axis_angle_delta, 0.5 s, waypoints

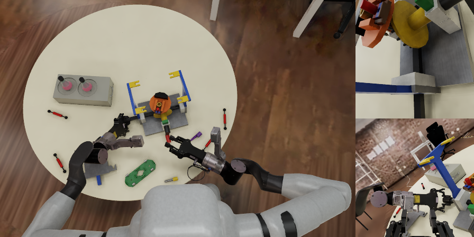R 317 8 193, 54 84 4, 70 -43 -56, 36. L 480 202 30, 69 -39 -61, -69 -11 -72, 25. Camera 63 -4 1176, 33 -2 -94, -11 -99 -2

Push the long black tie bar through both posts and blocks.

right position: 0.0 0.0 0.0; gripper: 3.6
left position: 0.2 -1.4 0.0; rotation: -0.95 0.08 0.32 0.2; gripper: 0.0
